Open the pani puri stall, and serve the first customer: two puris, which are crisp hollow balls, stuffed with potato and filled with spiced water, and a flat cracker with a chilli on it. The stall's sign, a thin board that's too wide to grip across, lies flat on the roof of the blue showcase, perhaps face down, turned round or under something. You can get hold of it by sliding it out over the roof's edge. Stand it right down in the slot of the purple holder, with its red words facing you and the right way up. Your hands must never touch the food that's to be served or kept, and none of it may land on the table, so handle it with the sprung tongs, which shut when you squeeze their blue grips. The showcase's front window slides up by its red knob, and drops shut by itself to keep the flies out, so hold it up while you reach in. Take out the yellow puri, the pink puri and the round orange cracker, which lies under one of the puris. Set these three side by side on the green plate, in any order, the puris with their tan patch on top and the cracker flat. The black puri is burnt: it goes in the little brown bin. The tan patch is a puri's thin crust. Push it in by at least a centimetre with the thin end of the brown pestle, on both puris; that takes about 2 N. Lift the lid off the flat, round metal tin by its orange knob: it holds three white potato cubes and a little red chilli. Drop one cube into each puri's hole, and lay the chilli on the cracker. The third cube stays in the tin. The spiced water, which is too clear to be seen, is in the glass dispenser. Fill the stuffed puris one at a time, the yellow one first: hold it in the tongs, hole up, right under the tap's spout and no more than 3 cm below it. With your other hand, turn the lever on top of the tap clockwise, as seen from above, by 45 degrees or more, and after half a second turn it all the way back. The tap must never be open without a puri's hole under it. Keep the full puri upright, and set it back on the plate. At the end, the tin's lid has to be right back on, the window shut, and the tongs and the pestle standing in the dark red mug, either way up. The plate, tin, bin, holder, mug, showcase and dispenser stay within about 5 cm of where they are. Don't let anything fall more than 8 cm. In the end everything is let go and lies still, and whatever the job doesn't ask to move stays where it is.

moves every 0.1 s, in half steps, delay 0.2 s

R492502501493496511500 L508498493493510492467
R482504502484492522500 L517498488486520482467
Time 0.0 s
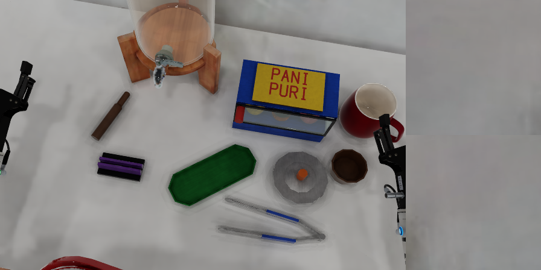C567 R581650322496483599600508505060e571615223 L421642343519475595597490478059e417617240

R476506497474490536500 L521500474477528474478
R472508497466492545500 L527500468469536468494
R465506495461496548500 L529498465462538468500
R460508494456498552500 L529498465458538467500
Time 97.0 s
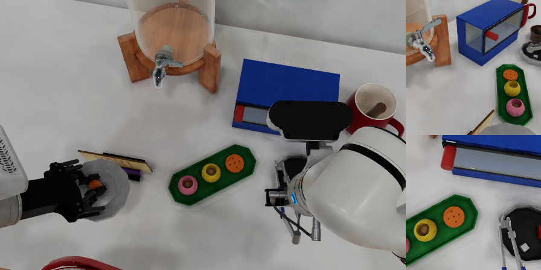C567 R533664290500598518600500500029e570606248 L459658296558572538554501416017e371570241

R454496494500492500490e486480534
R441496492499488498490e481472544
R428492492500484500490
R454494494500490500490
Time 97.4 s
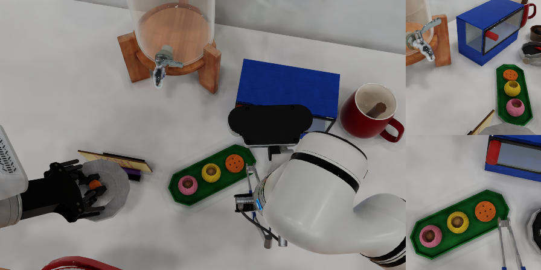C567 R521663288498598517600500507029e565605253 L459658296558572538554501416017e371570241

R456500489500492500490
R451502486500492500490e478476530
R445502486500490500490e480468536
R463500495501490497490
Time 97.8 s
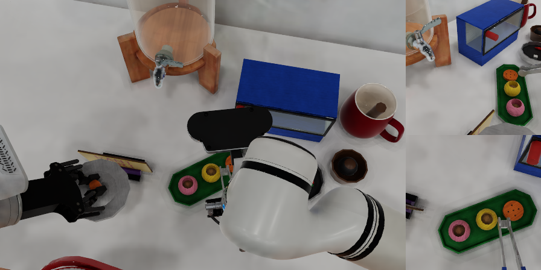C567 R510662287497598517599500514029e558602259 L459658296558572538554501416017e371570241

R474500498
R475502493500496500490
R479502494e494478519
R482502495500496500490e497474522
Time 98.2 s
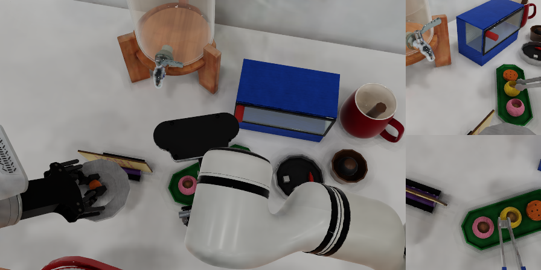C567 R503662285497598518598500519029e554598263 L459658296558572538554501416017e371570241

R487500500
R489500497
R485502494500498500490
R486502496e495478516
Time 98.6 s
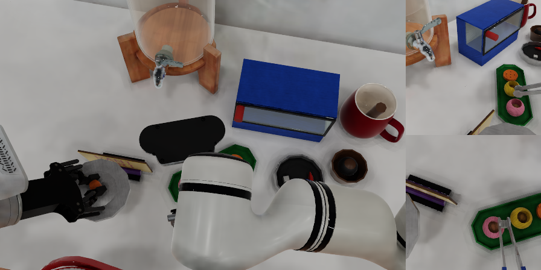C567 R499663284496598518598500521029e552595266 L459658296558572538554501416017e371570241

R491500499e500474519
hold
hold
hold
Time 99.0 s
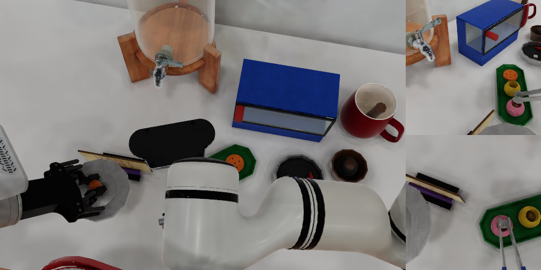C567 R497663284496598518598500522029e551593268 L459658296558572538554501416017e371570241

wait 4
R500506500500498500490
R500512500
R502514499
R501514502e504488507
